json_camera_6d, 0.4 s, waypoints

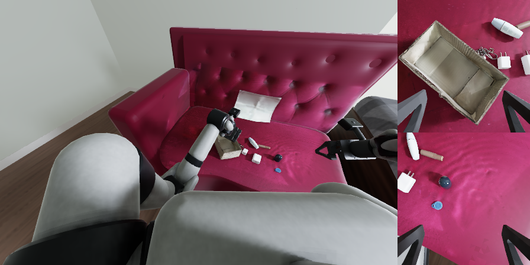R 533 77 481, 0 23 97, 100 -2 0, 85. L 158 2 630, 40 20 89, 77 45 -45, 84. Base. Camera 634, 0 -69 -72
{"right": {"position": [0.533, 0.077, 0.481], "rotation": [-0.019, -0.973, 0.231, 1.000, -0.019, 0.003], "gripper": 0.085}, "left": {"position": [0.158, 0.002, 0.630], "rotation": [0.495, -0.868, -0.022, 0.772, 0.451, -0.448], "gripper": 0.084}, "base": [0.000, 0.000, 0.000]}

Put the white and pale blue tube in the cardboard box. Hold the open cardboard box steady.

{"right": {"position": [0.485, 0.068, 0.550], "rotation": [-0.093, -0.955, 0.280, 0.995, -0.083, 0.046], "gripper": 0.074}, "left": {"position": [0.166, 0.021, 0.630], "rotation": [0.575, -0.809, -0.121, 0.642, 0.537, -0.547], "gripper": 0.072}, "base": [0.000, 0.000, 0.002]}
